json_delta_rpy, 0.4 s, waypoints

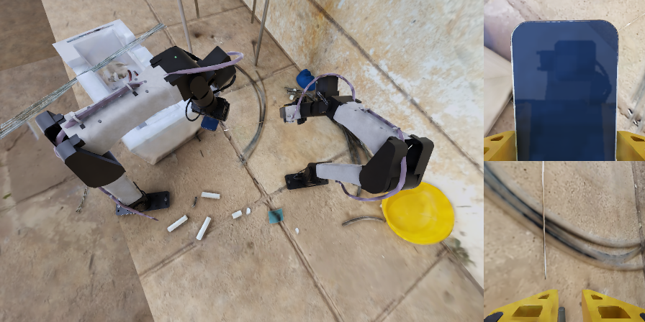R 293 -277 133, 45 50 -74, 80 13 58, 13. L 256 31 228, 31 -15 -94, -41 -91 1, 56. Camera -82 24 702, 29 -13 -95, -15 -98 9

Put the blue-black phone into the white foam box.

{"right": {"rotation": {"roll": -0.1, "pitch": 0.0, "yaw": -0.1}, "grip": 0.15}, "left": {"position": {"x": 107.4, "y": 134.0, "z": 14.1}, "rotation": {"roll": -6.1, "pitch": -4.2, "yaw": 23.0}, "grip": 0.16}}
